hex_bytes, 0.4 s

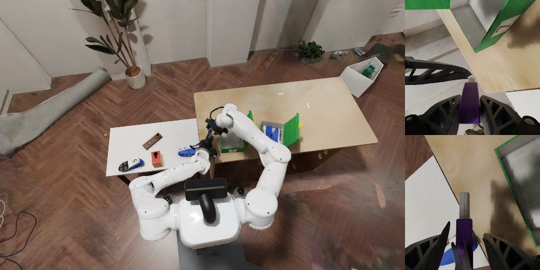R 27 1170 662, -34 93 15, 86 38 -36, 41. L 14 1170 647, 21 37 90, -49 84 -23, 20. Camera 1316, -2 88 48, 100 2 0

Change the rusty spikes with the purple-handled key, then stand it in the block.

8107F15D180580E67B5FC77C8337A3795831816FFF
